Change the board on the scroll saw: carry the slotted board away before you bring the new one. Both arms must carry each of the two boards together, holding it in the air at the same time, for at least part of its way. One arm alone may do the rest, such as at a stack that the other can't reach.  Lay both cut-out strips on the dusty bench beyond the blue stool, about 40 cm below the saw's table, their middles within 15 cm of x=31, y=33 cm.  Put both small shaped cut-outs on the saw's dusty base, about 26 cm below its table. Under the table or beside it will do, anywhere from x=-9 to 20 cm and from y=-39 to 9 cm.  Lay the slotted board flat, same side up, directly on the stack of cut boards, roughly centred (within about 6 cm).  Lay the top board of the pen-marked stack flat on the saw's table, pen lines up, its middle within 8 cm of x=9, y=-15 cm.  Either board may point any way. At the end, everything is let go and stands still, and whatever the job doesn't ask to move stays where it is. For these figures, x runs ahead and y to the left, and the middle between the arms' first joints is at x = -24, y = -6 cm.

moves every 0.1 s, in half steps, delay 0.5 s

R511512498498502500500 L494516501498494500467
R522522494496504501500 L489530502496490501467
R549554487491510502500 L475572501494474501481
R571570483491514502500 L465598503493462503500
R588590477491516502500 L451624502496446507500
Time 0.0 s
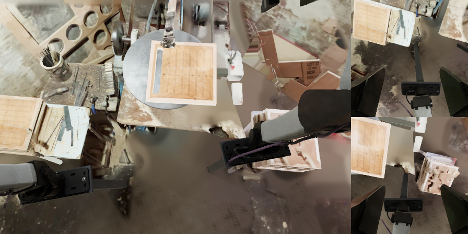C573 R560602353493589545599500516087 L385603323491589545598501517087

R596594476497514504500 L437630508501438515500
R601600475502514502500 L427634508508432520500
R602602479504512503500 L422634511512430523500
R602604481506510501500 L422634511517428526500
R601606483508510500500 L420634513519430528500
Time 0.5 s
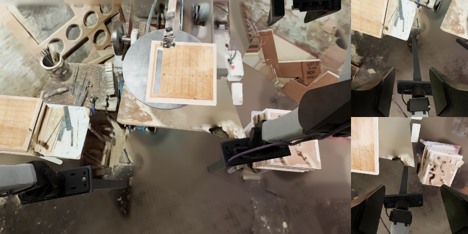C573 R569614350496594535600502506087 L384618322490593534597501526054

R602614481509510498500 L422642511520430531500
R604620480509510498500 L421650507519430530500
R604626478509510498500 L424654501520428531500
R607626476509512494500 L424650501524428533500
R607624474512512492500 L423646499528430534500
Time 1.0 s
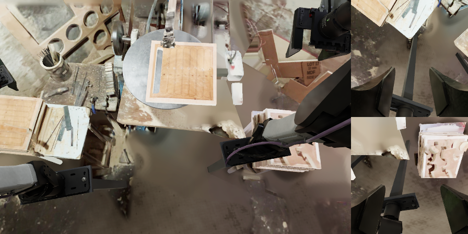C573 R589636341498596526599505489087 L376648318476595521583509556054

R610622471514512489500 L421644497531432537500
R614620468517512487500 L417630496532440535500
R615620464520514483500 L415618497530448534500
R613620463520512482500 L421580507527462530500
R611622463520512480500 L431552511524474525500
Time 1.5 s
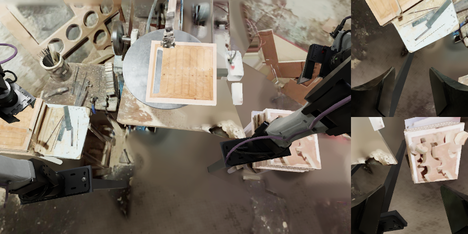C573 R611665330500597525596507472087 L367686313457590508550517585054

R603622475518510479500 L448516516518484522500
R593620486518508479500 L460500515513488517500
R573594504516502481500 L474494509506492513500
R566568517514500480500 L479496502502492509500
R558528524512498482500 L484498497500492508500
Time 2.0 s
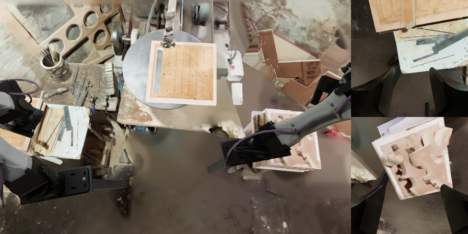C573 R629689319507596528591505459087 L358713308446584500522514596054

R547508521511496486500 L485500495499492506500
R529498516510496492500 L487500495499494506500
R516500511507496495500 L491500496
R511502508506498499500 L495500495
R507502507
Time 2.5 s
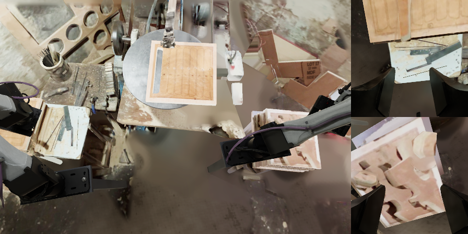C573 R641714313515594532587502451087 L354715311441581504517507598054

R505502505
R502502502
hold
hold
hold
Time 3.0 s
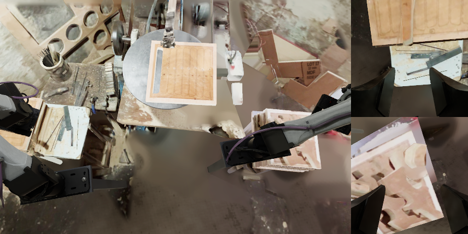C573 R645714315520592535587499452087 L352715310439579502514508599054

hold
R506516501498498500500 L490512498
R512532502498494500500 L476522497
R517554505500494500500 L460540496
R516564509500492500500 L449548500
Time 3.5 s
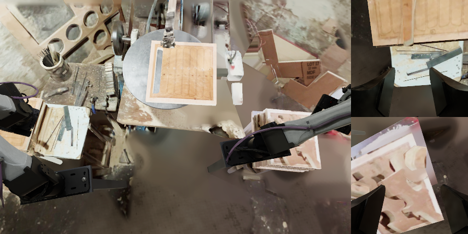C573 R645714315519591536588500452087 L352715310438579502514508599054

R515560515 L454548507500508498500
R515550519 L460544515502510498500
R514538523 L469536520502512498500
R512534523 L476532520503514496500
R506524522 L485524515503512496500
R501516516 L489518514503512496500
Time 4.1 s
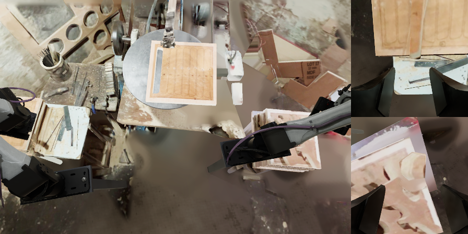C573 R648724316517592536589501455087 L345722307438578498509510599054

R498508512 L497512514503512496500
R498502510 L501508515503510496500
R494502509 L504504513503510496500
R493502507 L504504511501510496500
R493502507 L506504509501510496500
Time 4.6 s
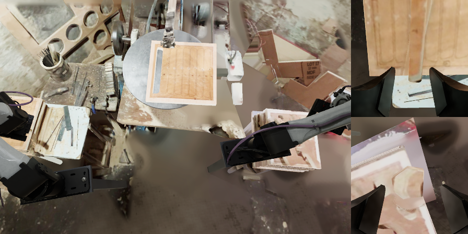C573 R651732318518591537590500456087 L338729308438578498509509599054

R493502507 L506504509501508494500
R493502503 L505504507501508496500
R496502499 L505502505501506496500
R497502495 L504502503
R497502495
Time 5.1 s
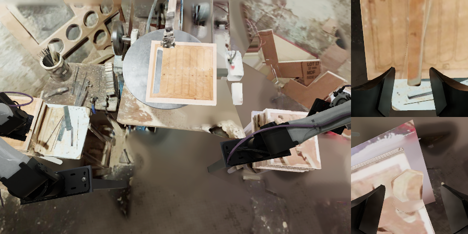C573 R651732319518591537590500456087 L337730309437578499510509599054

R497502495
R499502496
R499502496
R499502496
R499502496
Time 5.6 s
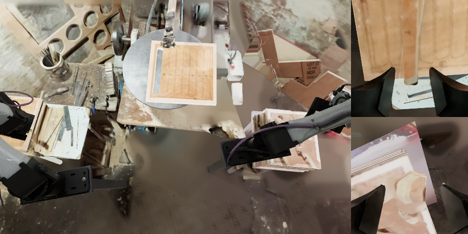C573 R651732320518591538590500456087 L338730310439579502514508599054

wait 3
R498500498498500500460 L500500498500498500460
R498500498498500500460 L500498498500498500460
R498500498500500500460 L500498498500498500460
R498498500500500500460 L500498498500498500479
R498500500500500500460 L500498498500498500479
R498498500500500500460 L500498498500498500479
R498496500500500500460 L500496498
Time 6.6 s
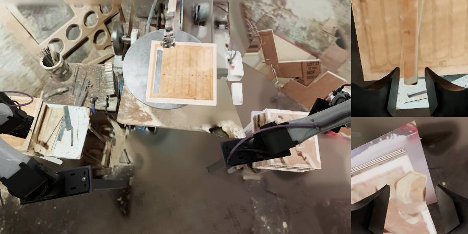C573 R650732320518591537590500456060 L338730310439579503515508599030

R498496500 L500494498
R496478499 L502474502500500500490
R492462500 L505456505498502500490
R469436504497488504490 L521434529496514497490
R451412511495478503490 L536416554495526495490
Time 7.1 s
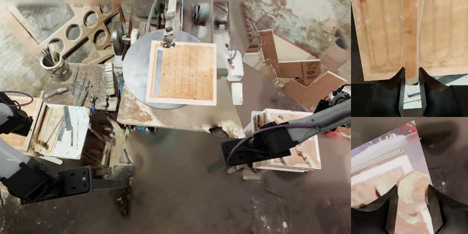C573 R651732320518591537590500456044 L338730310439579503515508599021

R420408525494458499490 L565430592493548493490
R389422533494442499490 L596456615488564487490
R353452530494428501490 L616496623485576485490
R338472525493422505490 L619514630485582483490
R338478525497418504490 L613534628485582485490
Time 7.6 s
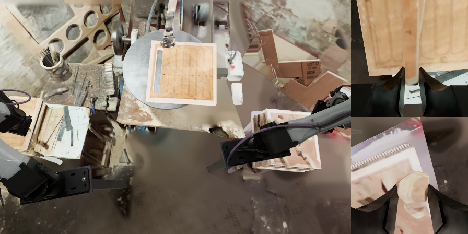C573 R646730318516592536590501457044 L339726310440580502516509598021

R349478531504416501490 L615560619481580484490
R353480534510414500490 L612588606479578484490
R354486536516414501490 L607600601481576484490
R352488536521414506490 L589606605488572487490
R350488536525412509490 L578610609494568489490
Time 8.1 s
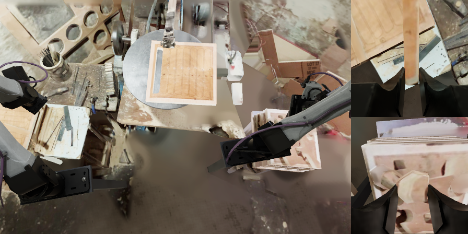C573 R617722321498595532600505493044 L357720335449583522554511583021

R355498534526418513490 L563610612504564491490
R357508531527422518490 L555612613510560492490
R377530525523440517490 L544610596513550494490
R395544516519454518490 L537610583513544494490
R427550520518474514490 L534600554511534496490
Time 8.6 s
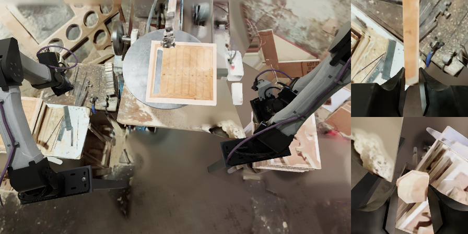C573 R585722321478595523590511543044 L373736358467588533584511554021

R449552529516490513490 L530592536509528498490
R469544543516498509490 L527574516505522497490
R475538544515502509490 L524562511503518496490
R478528538513502509490 L523548507500514498490
R478524528508500510490 L521540508500512498490
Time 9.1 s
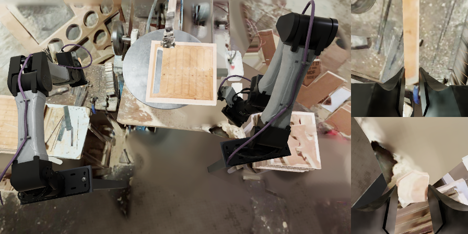C573 R558727322462591515556510582044 L380759380481586547596506528021

R482514521506500509490 L521530506500510498490
R482506519504500509490 L522524502500510498490
R483500515504500509490 L522516500500510498490
R484498511502498509490 L522510504500510498490
R484498509502498509490 L521506506500510498490
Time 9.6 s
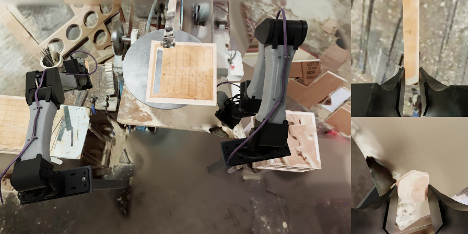C573 R553737323459590516552508585044 L381775383485584552598504521021

R484498507500498508490 L521504508502510498490
R484498507500498508490 L521504506502510498490
R487498506500498508490 L522506504500510498490
R490498500 L519504506502510498490
R494500499 L512504502500506498490
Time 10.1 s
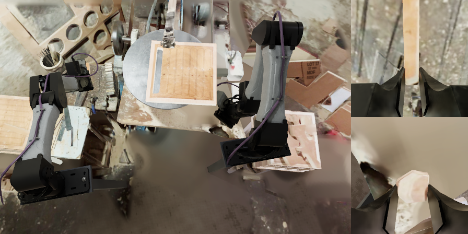C573 R552739325459590518552506585044 L381779383485585551598505520021

L504500501
L500500502
hold
R501500496
R501500496
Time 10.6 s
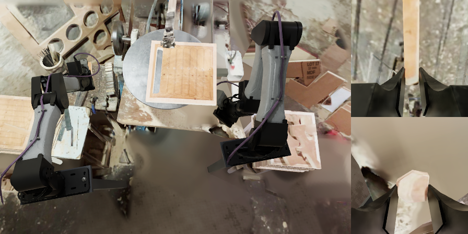C573 R551739326456588519551507586044 L383779384488585552598504517021

R501500496
R501500496
R501500496
R501500496
R501500496
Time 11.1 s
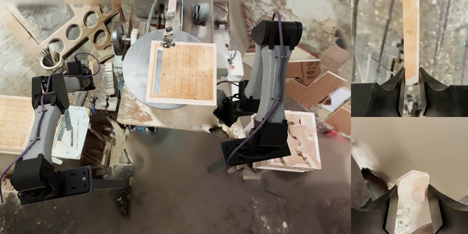C573 R550739327456587519551507586044 L384779384489584552599503516021

R501500496
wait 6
R500500498498502500518 L498498500502500500514
R502500498498502500518 L500498500502500500514
R502500498500500498517 L500498500502500500513
hold
hold
hold
L499496504
R504494501 L498486508
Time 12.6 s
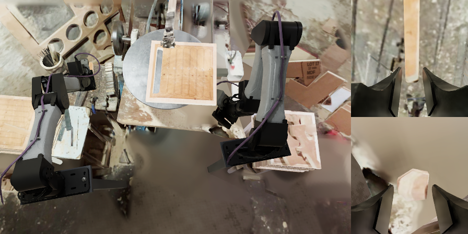C573 R550739326455588519551508585061 L384779384489585552599503516033

R504486501 L498478510
R514462503 L500448510
R523440509502500498500 L500410522502502500500
R546418517503502496510 L511364527502508498478
R564410515501504494510 L517324548508514500478
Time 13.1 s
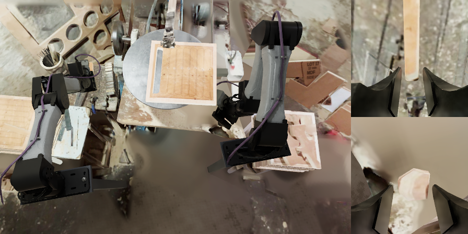C573 R550739326455588519551508585061 L384780383489585552599503516033

R594422498494508491506 L540300547511528496486
R614436478484508489500 L562300537511538494500
R638452462478508488500 L584316506506546491500
R649456460476506487500 L596334480502550490500
R655450459482502486500 L599344463500554488500
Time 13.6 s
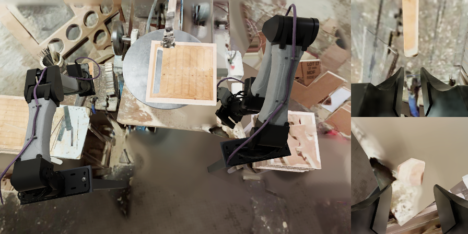C573 R553732325456588519553508584065 L386777374490589545599503515026

R651442448482500488500 L599346452500554488500
R642444440483498493500 L598346448502552488500
R636448439487498495500 L597344444505552487500
R608466448488496498500 L598346436507552487500
R582482457492494500500 L597350430507550487500
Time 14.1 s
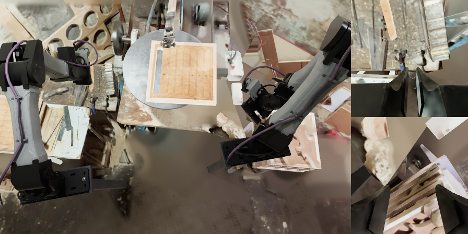C573 R582718326468592523569506572071 L399741373505589546600498493012

R540498471493492503500 L599354422509550485500
R514514480493490505500 L600358416511550486500
R497512485493492507500 L603362410513550484500
R500504488495494505500 L605366411513550484500
R507498493 L609368411516552483500
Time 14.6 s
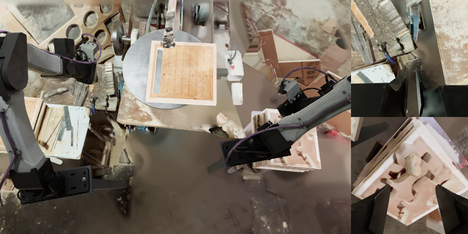C573 R612711318477595521576504565071 L417712362524586545593493463012

R511496496 L610370410518552483500
R509496494 L614380408518552483500
R509496494 L618388409518552481500
R505498493 L613416422516546483500
R499500494 L603440431513540484500
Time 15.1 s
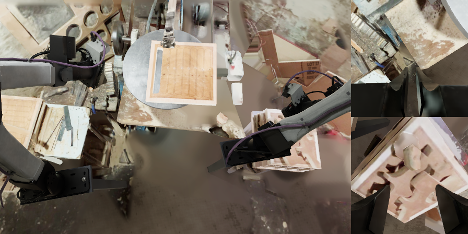C573 R614713316475595519574506567071 L437684347544578545577493437012

R497500495 L575470452506528489500
L552482472506518491500
L528480491506510491500
L516482499505504493500
L511484498504504493500
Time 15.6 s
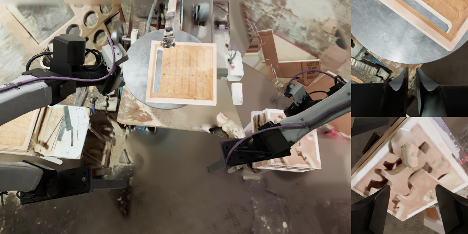C573 R616712315475595518574506567071 L458663335564566540554498416012

L509486498501504494500
L509488496501504494500
L509486496501502494500
L507488497
L505490497
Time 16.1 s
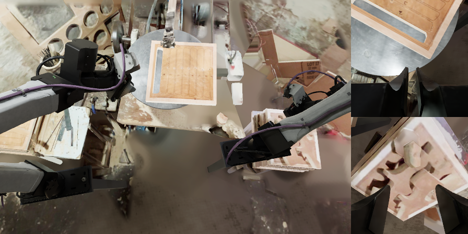C573 R615713315474595517573508568071 L468661329570563534544499410012

L505490497
L502490498
L502492500
hold
hold
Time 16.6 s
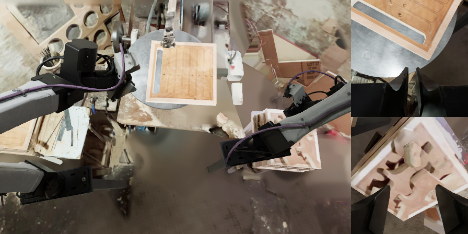C573 R615713315474595517573508568071 L468661329571562533543499410012

hold
hold
R497516505500502498500 L502516502
R494532509500504498500 L503530505
R489556514500506498500 L507552507
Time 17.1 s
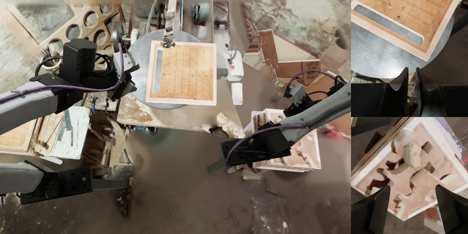C573 R615713315474595517573508568071 L469659329572561533543499410012

R486570518501508496500 L508572510
R487568524503506495500 L506580509
R493562525504504493500 L506574509
R497550526506504491500 L506552511
R499544524505502493500 L506538511
R504532523505502493500 L502526509
R506524522505502493500 L499522506
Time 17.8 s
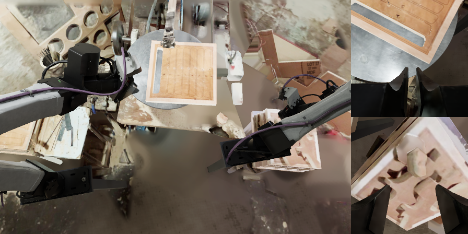C573 R612721314472595515574511566071 L470665329573560533542499409012

R506514520507502493500 L496524501
R507508518505502493500 L494526499495498505500
R505504515505502495500 L495528497495498505500
R501504515 L495528497495498505500
R498504512 L495524497495498505500
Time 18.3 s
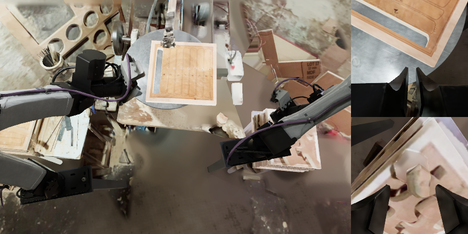C573 R610730316473595515575511565071 L471671330574559534542499409012

R498504512 L494514499
R496502509 L495506503
R495502505 L497504504
R494502501 L497504504
R492500498
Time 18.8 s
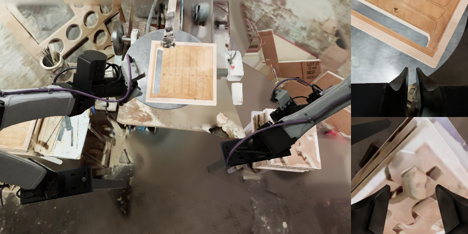C573 R611731317475595516576509565071 L471673330573559533542499409012

R492500498
R494500501
hold
hold
hold
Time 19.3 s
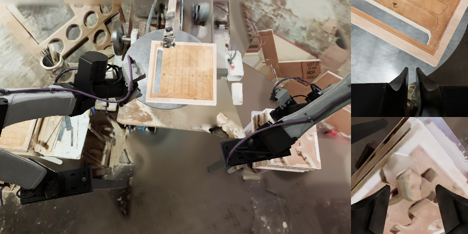C573 R611731318477596517576507565071 L471674330572561533542498409012

hold
hold
R500500500500498500460 L504500503
R500500500500498500460 L505500505
R500500498500498500460 L516500509
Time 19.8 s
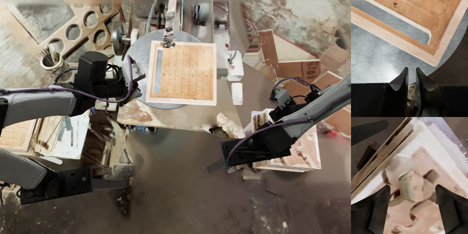C573 R611731318476595518576507565071 L471674330572561533543499410012

R500498498500498500467 L526500515
R500498500500500500468 L538500522
R500498500500500500468 L544500525
R500496498500500500468 L544500523
R500494498 L541500520
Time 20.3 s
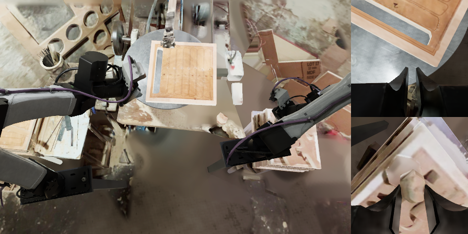C573 R610731318476595518576507565033 L471674330572561534543499410012

R498478500 L535500511
R500500500 L500500500500500500500
R500500500 L500500500
L495500493
L498500491
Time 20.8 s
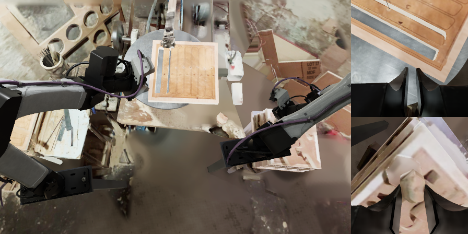C573 R610731318476595518576507565033 L477674335572561535543501410012

R500490500 L495500493
R500482500 L495502493
R489460506500500502490 L495502493
R481436515500502502490 L495502493
R449426533498504502490 L495500493
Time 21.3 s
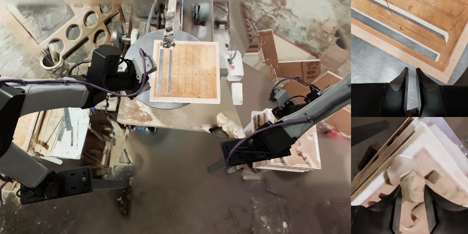C573 R610731318476595518576507565033 L478674336571560535544501410012

R422428546497508504490 L495500493
R385460557497514505490 L495500493
R366488561496520507490 L495502493
R362506569501524506490 L495502493
R370512582507528504490 L495500493
R371510585518528503490 L495502493
R368508582523526507490 L495500493
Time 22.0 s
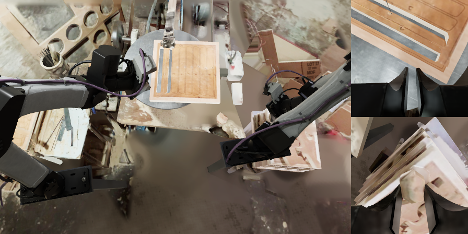C573 R599723322473595515573510567033 L478674336571560536544501410012

R386512581529524506490 L495500493
R401520580531522506490 L495502493
R431534572527520505490 L495500493
R453544570528518503490 L495500493
R479544567524516501490 L495502493
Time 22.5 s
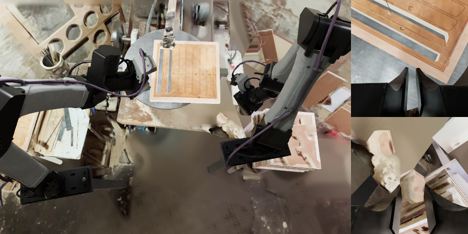C573 R567724331469594512572515567033 L478674336571560536544501410012

R490542569522514500490 L495502493
R497532567521512498490 L493502493
R500528561519508496490 L495500493
R502518549517506495490 L495502493
R504516544515506495490 L495502493
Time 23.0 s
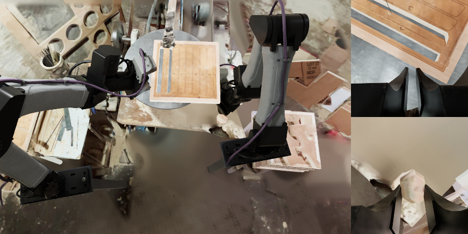C573 R549732334466592518574514566033 L478674336571560536544501410012

R504510542515506495490 L495500493
R506508542513504494490 L495500493
R506506542513504494490 L495502493
R506506540513504494490 L495502493
R506506540513504494490 L493502493
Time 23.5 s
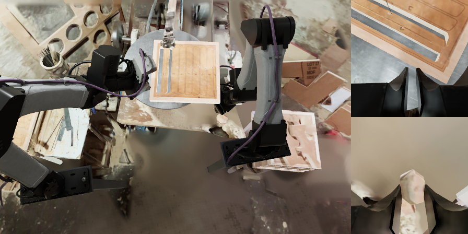C573 R547738338465591523576513563033 L478674336572560536544501410012

R506506540513504494490 L495502493
R506506540513504494490 L495502493
R506506540513502494490 L496502491
R506506540513502494490 L495502493
R506500540513502494490 L495502493
R506494542513502494490 L495502493
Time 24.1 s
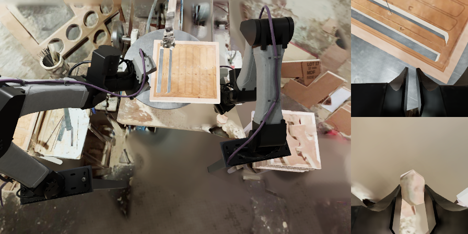C573 R547738338465591524577513563033 L478674336572560536544501410012

R505494548513504494490 L495502493
R504494554513504494490 L495502493
R503500556513502494490 L497502493
R505506558513502494490 L499502494
R505504558513502494490 L499502496
R505502556515502495490
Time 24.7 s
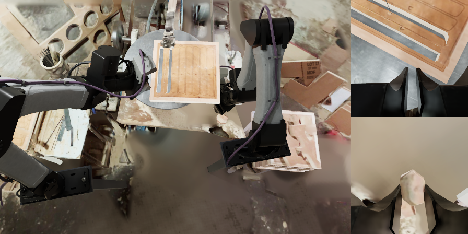C573 R547738338465591524577513563033 L478674336572560536544502410012

R506502554516502493490
R506500552518502493490
R506500554518502493490
R506500552518502493490
R506500552518502493490
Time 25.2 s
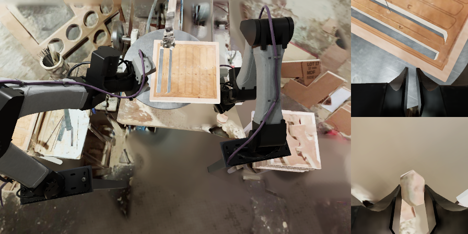C573 R547739339465591522577514562033 L478674336572560536544501410012

R506500552518502493490
R506494554517502495490
R505486556517502495490
R505480556517502495490
R503472556517502495490
R503474556517502495490
R506474554517502495490
R505478548515502495490
R506480544513502494490
R505480546513502494490
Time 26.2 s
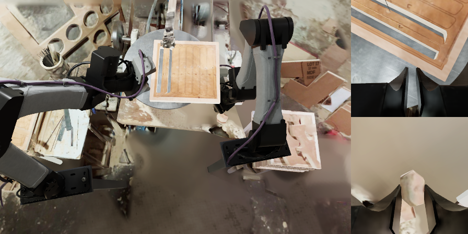C573 R547739339466591522577514562033 L478674335571560536544501410012

R505480546513502494490
R506484540511502494490
R505492525507502495490
R504498511
hold
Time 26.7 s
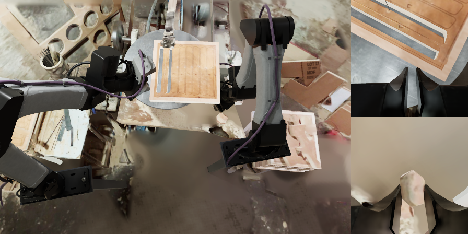C573 R546738341466591524577513563033 L478674335571560536544501410012

hold
hold
hold
R498504502 L496490497
R498508502 L495482497
